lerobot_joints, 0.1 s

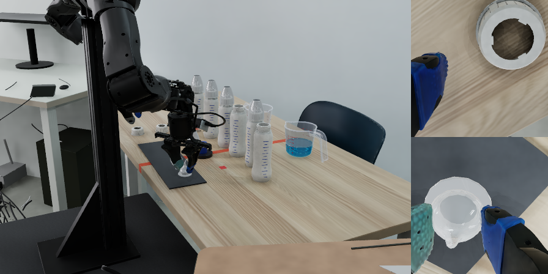R joints -4 40 -41 101 30 -11 -62, 158 -145 36, 11 7 -99, 50 -86 0, 22. L joints 17 -67 31 96 -43 -10 31, 160 262 55, 22 -15 -96, -61 -79 -1, 59. Camera -270 -1127 508, 42 84 -34, 90 -45 0
{"right_j1.pos": -3.8, "right_j2.pos": 40.2, "right_j3.pos": -41.4, "right_j4.pos": 100.8, "right_j5.pos": 30.0, "right_j6.pos": -10.7, "right_j7.pos": -62.3, "right_grip.pos": 23, "left_j1.pos": 16.6, "left_j2.pos": -67.1, "left_j3.pos": 31.5, "left_j4.pos": 95.7, "left_j5.pos": -43.4, "left_j6.pos": -9.6, "left_j7.pos": 30.5, "left_grip.pos": 64}

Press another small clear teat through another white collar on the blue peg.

{"right_j1.pos": 4.8, "right_j2.pos": 39.6, "right_j3.pos": -44.4, "right_j4.pos": 104.2, "right_j5.pos": 30.1, "right_j6.pos": -1.9, "right_j7.pos": -70.5, "right_grip.pos": 18, "left_j1.pos": 13.7, "left_j2.pos": -61.1, "left_j3.pos": 33.9, "left_j4.pos": 88.9, "left_j5.pos": -39.0, "left_j6.pos": -11.6, "left_j7.pos": 28.2, "left_grip.pos": 64}
